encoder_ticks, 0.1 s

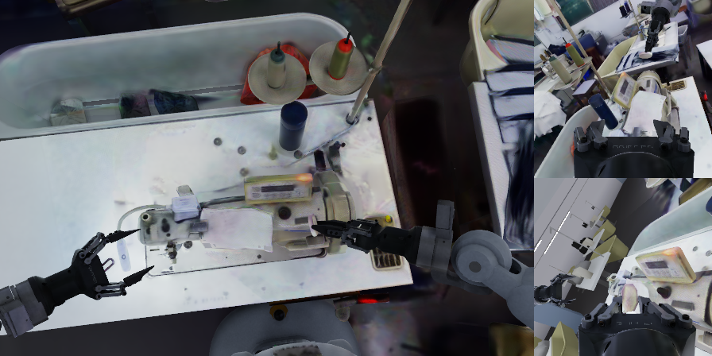R joints -154 9 92 137 118 -23 -15, 305 -83 321, 36 88 -31, 37 -44 -82, 24. L joints 35 39 34 -124 -60 -42 42, 294 253 356, 37 -83 -42, -89 -19 -41, 74. Camera 179 35 1170, 27 -3 -96, -12 -99 0
296,2146,3098,3609,3390,1788,1882,24,2443,2490,2438,643,1367,1566,2521,74

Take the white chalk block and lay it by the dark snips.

312,2076,3056,3604,3401,1858,1860,0,2374,2434,2441,642,1367,1589,2550,75
